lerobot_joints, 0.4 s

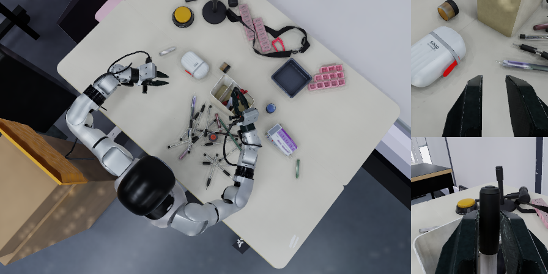R joints -51 -30 34 26 57 -1 31, 408 -1 172, 54 83 10, 84 -53 -14, 14. L joints -8 82 -3 1 -57 15 -50, 300 226 133, 55 -66 -51, -77 -64 1, 17. Camera 138 -98 1328, 8 8 -99, 63 -77 -1
{"right_j1.pos": -51.2, "right_j2.pos": -30.1, "right_j3.pos": 34.3, "right_j4.pos": 26.5, "right_j5.pos": 57.0, "right_j6.pos": -1.0, "right_j7.pos": 30.6, "right_grip.pos": 17, "left_j1.pos": -7.8, "left_j2.pos": 81.8, "left_j3.pos": -2.8, "left_j4.pos": 1.4, "left_j5.pos": -56.9, "left_j6.pos": 15.1, "left_j7.pos": -50.3, "left_grip.pos": 21}

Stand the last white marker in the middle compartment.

{"right_j1.pos": -49.3, "right_j2.pos": -27.4, "right_j3.pos": 36.0, "right_j4.pos": 32.3, "right_j5.pos": 53.9, "right_j6.pos": -7.1, "right_j7.pos": 34.4, "right_grip.pos": 0, "left_j1.pos": -7.8, "left_j2.pos": 81.8, "left_j3.pos": -2.8, "left_j4.pos": 1.4, "left_j5.pos": -56.9, "left_j6.pos": 15.1, "left_j7.pos": -50.3, "left_grip.pos": 20}
